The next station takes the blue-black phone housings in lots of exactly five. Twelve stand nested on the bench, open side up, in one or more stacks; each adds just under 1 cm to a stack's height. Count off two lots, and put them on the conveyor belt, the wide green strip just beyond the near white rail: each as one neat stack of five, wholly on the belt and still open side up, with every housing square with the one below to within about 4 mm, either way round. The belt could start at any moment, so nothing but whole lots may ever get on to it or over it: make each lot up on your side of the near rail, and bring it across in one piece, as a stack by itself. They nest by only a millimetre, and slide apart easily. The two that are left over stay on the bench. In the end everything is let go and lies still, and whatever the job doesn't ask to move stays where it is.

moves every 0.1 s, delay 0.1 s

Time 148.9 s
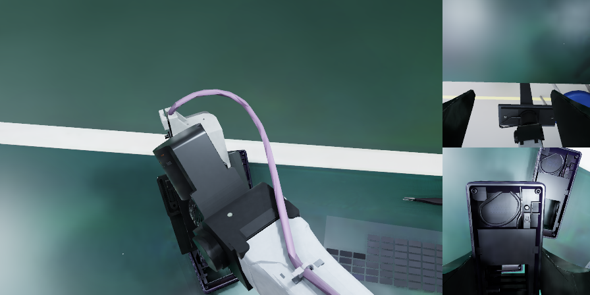C564 R497681310484586548596502529055 L425630310502591542600501492087

R531511547496507498500
R532513550495507499500
R533514552495507499500
R532514553495507499500
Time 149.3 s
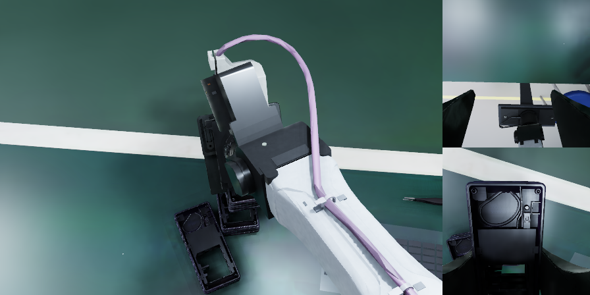C564 R509680328492586550599501515055 L425630310502591542600501492087

R531515553496507500500
R532516554496508500500
R533516555496508500500
R532518554496508500500
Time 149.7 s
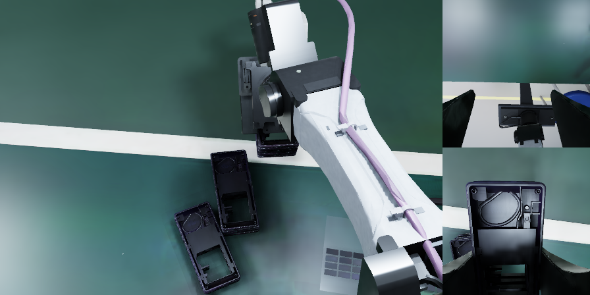C564 R521679347499586550600501501055 L425630310502591542600501492087

R531519554496508500500
R526528544496507501500
R521537536497506501500
R513545519495503501500
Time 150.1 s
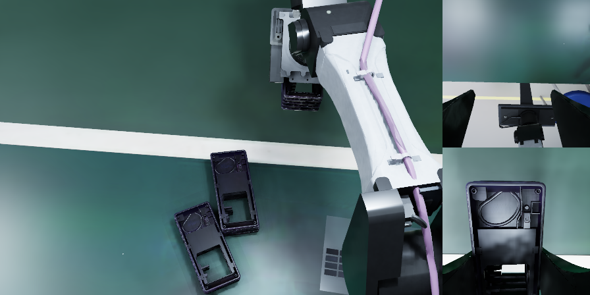C564 R532680365504586551600501491055 L425630310502591542600501492087

R506547508494501501500
R502546502495500501500
R501544501496500501500
R502547495494500500500
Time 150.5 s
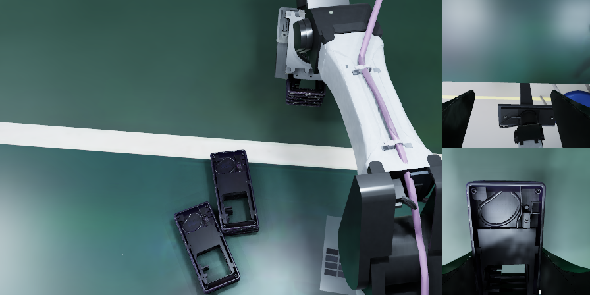C564 R534687370505585552599501489055 L425630310502591542600501492087

R503553490492499500500
R503551489491499500500
R503548488491499500500
R503541489492499500500
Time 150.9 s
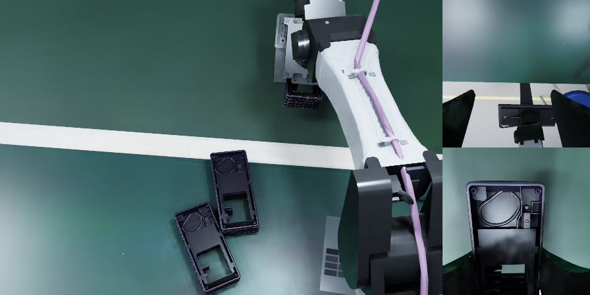C564 R534692371505585553599501489055 L425630310502591542600501492087

R503536489492500500500
R503534490492500500500
R503533490492499500500
R503533490492499500500
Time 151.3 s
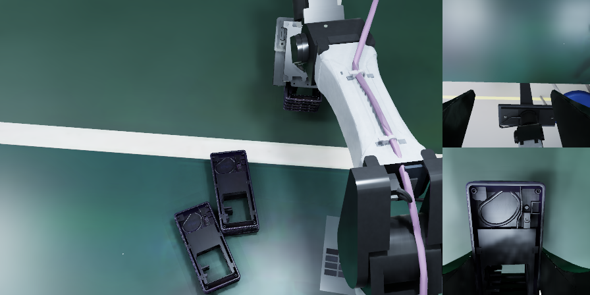C564 R534694371505585552599501489055 L425630310502591542600501492087

R503531490493499500500
R502527491494500500500
R501518494496499501500
R500507498
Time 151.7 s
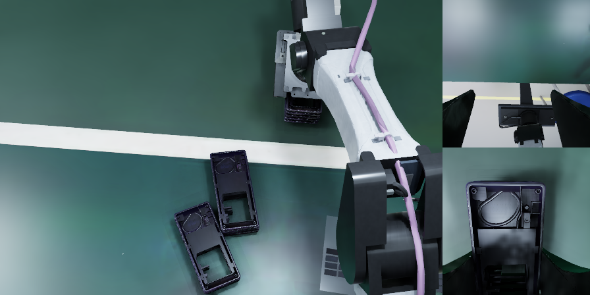C564 R535700368506588547599500488055 L425630310502591542600501492087

hold
hold
R499498500
R499498500
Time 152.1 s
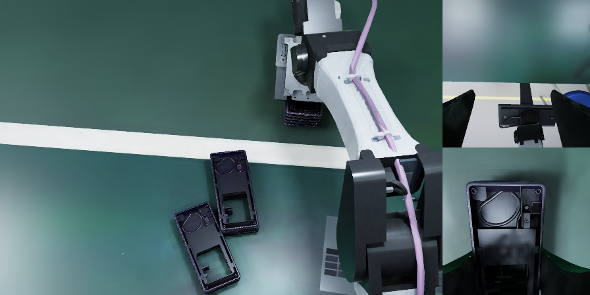C564 R535702368505588547599501488055 L425630310502591542600501492087

R499498500
R499498500
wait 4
R500498500500500500522
R499498500500500500522
R500498500500501500514
hold
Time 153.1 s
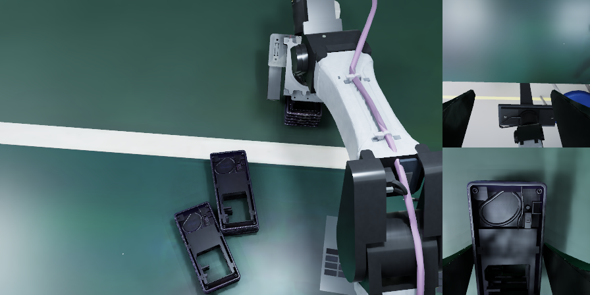C564 R535702368504588547599501489076 L425630310502591542600501492087

hold
hold
R500489495
R499479490
R498462481
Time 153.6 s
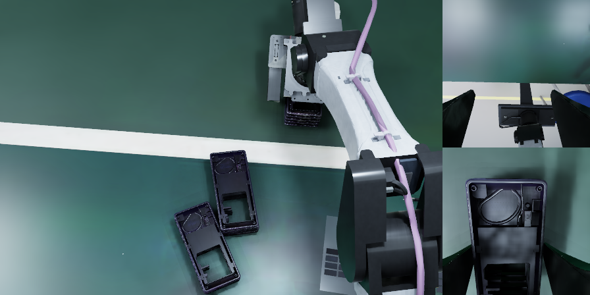C564 R535702367504589545599501489077 L425630310502591542600501492087

R497442476503500500500
R496432466506501500500
R494433456507501501500
R482449444505497500500
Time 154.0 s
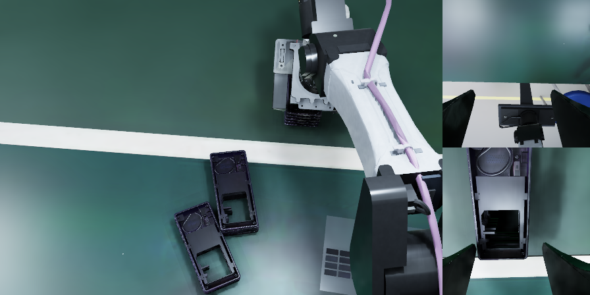C564 R535690356504590543599501489077 L425630310502591542600501492087

R472465439504493500500
R459483437503488500500
R452494438503484500500
R448498439502483500500
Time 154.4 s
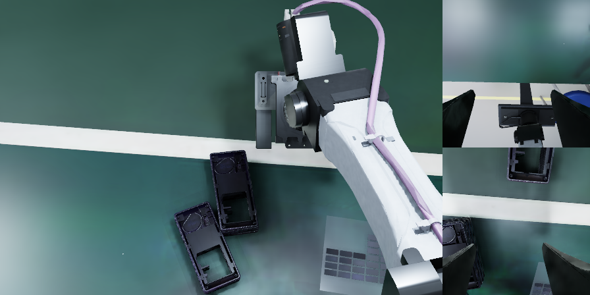C564 R525681335499589545600501500077 L425630310502591542600501492087

R448498438502482500500
R449497440503482500500
R450496441503482501500
R459504452503486501500
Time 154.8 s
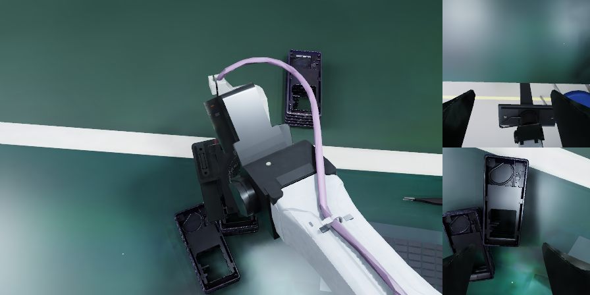C564 R507682314489590543597501523077 L425630310502591542600501492087

R468512462503490501500
R484518478502496500500
R494519488
R500510498502502500500
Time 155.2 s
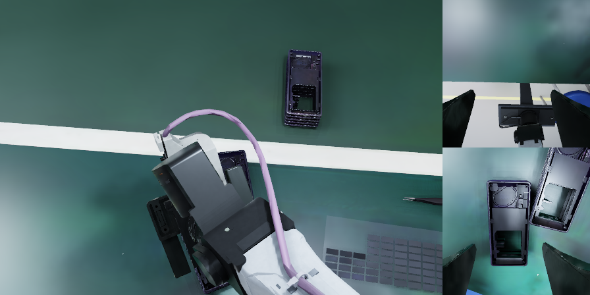C564 R496687302481589542593502537077 L425630310502591542600501492087

R501504499502502499500
hold
hold
hold
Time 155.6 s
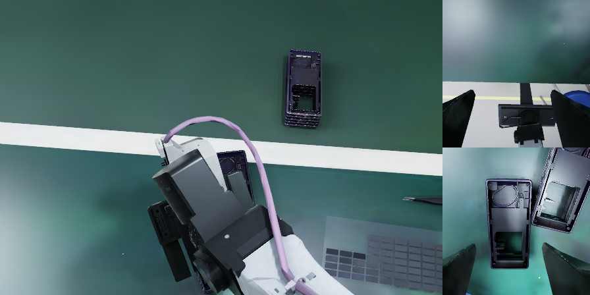C564 R496689302482589542593502536077 L425630310502591542600501492087

hold
hold
hold
hold
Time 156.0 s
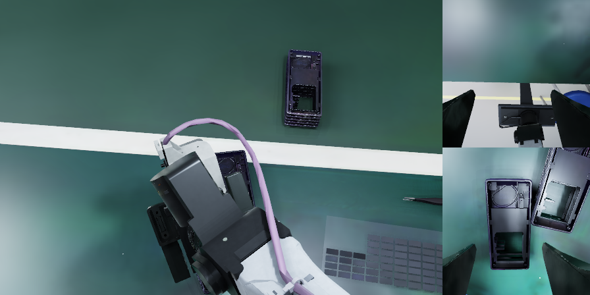C564 R496689302483588543593501536077 L425630310502591542600501492087

hold
R499505500
R498510499
R499516498
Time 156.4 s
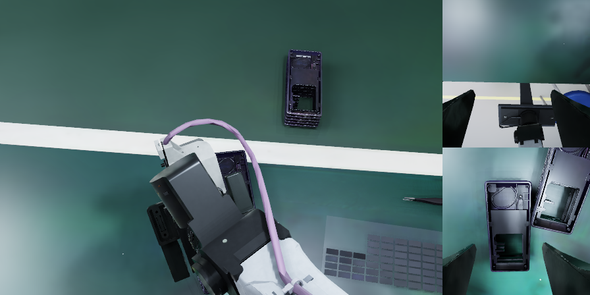C564 R496689302482588545594501535077 L425630310502591542600501492087

R501520498
R502520498
R503520497497499498500
R502516498497499498500
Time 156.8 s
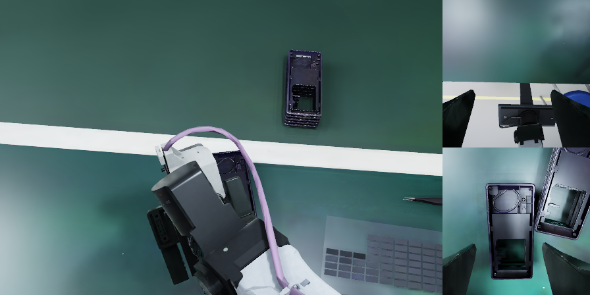C564 R495692302481586546594502535077 L425630310502591542600501492087

R502512498497499498500
R502510498497499498500
R502510498497499498500
R502510498497499498500
R502510499497499498500
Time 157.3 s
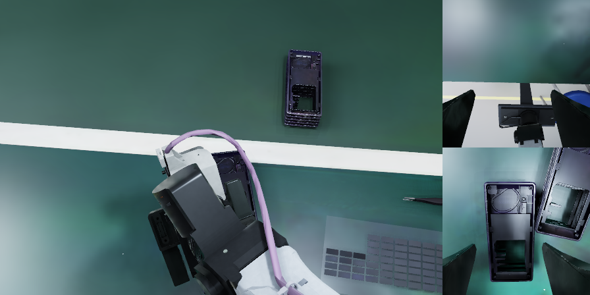C564 R495694302481587546594501535077 L425630310502591542600501492087

R501508499
R500504499
hold
hold
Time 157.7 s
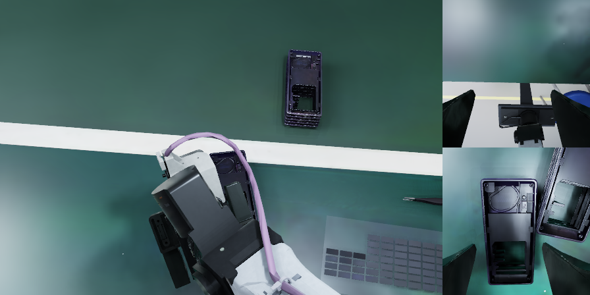C564 R495696302483588544594501535077 L425630310502591542600501492087

hold
R499500500500500500495
R499499500500500500495
R500499501500500500492
R500499501500500500492
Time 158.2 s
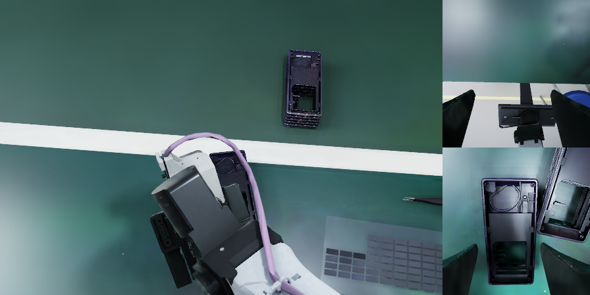C564 R495696301482588544593501536071 L425630310502591542600501492087

R500499501500500500492
R499499501500500500492
R499499501500500500492
R499498501501500501492
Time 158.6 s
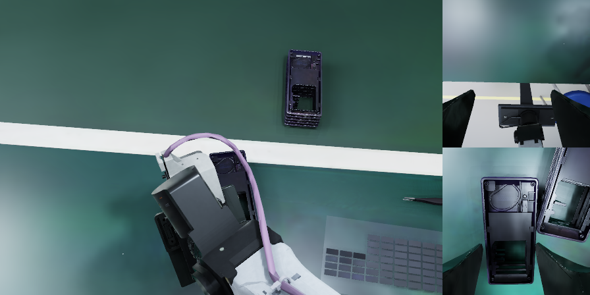C564 R496696301483588543593501536059 L425630310502591542600501492087

R499497502501500501492
R499498502501500501492
R498498501501500501495
R498498501501500501495
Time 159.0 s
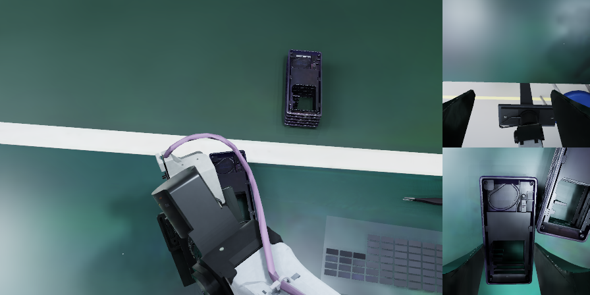C564 R496697301483589543593501536055 L425630310502591542600501492087

R498494502502500501506
R498491503503500502500
R497485504504500503500
R497480505505500504500
R497471504504500503500
R497463504503500502500
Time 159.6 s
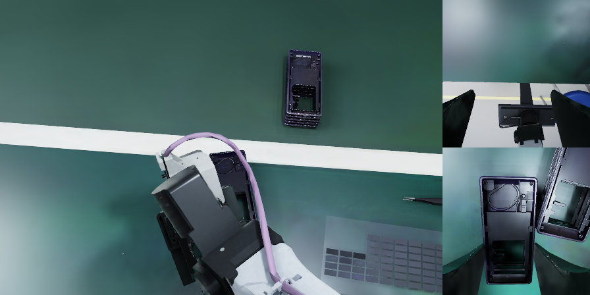C564 R495695301482588544593501536055 L425630310502591542600501492087

R506454509501506501500
R516447515501511501500
R529458525503520502500
R539473533505526503500
